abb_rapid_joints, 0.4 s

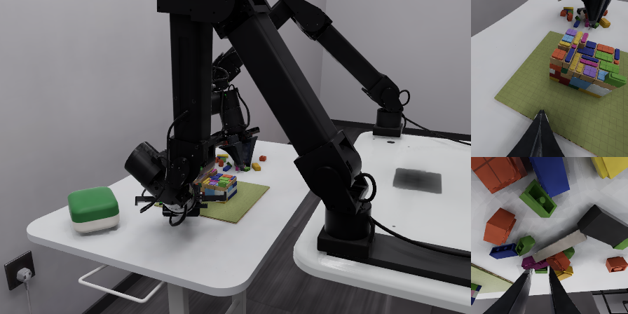R joints 25 136 94 -61 -12 41, 325 -115 15, -33 11 -94, -32 -95 0, 22. L joints -3 123 39 30 47 47, 345 154 16, 34 -75 -56, -91 -41 1, 0. Camera -72 841 409, 38 -86 -34, -91 -40 0
T_ROB_R: MoveAbsJ [24.9,136.3,94.1,-61.4,-12.5,41.0], vmax, fine, tool0;
T_ROB_R: g_MoveTo 21.8;
T_ROB_L: MoveAbsJ [-3.0,122.8,38.8,30.3,46.7,47.2], vmax, fine, tool0;
T_ROB_L: g_MoveTo 0.0;

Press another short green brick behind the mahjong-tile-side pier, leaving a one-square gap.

T_ROB_R: MoveAbsJ [25.0,136.3,93.8,-61.4,-12.8,41.0], vmax, fine, tool0;
T_ROB_R: g_MoveTo 19.9;
